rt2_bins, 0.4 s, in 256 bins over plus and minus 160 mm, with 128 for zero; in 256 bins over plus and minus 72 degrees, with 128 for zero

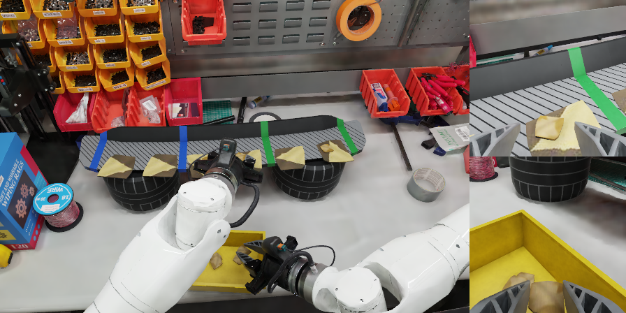R 373 145 81, 68 57 -47, 64 -77 0, 24. L 555 133 195, 81 -36 -47, -40 -92 0, 39. Camera -2 226 849, 65 -10 -76, -15 -99 0

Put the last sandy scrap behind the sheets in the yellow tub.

0 126 132 126 128 128 129 217 128 128 128 128 128 128 132
